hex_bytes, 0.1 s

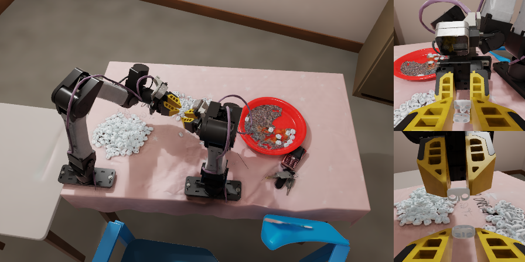R -45 1056 703, -90 10 42, 43 5 90, 20. L -72 1013 713, 91 9 -39, -39 -2 -92, 16. Camera 1162, 0 85 52, 100 0 0

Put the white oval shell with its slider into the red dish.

807804802800800800DC68087FE806800800800E37
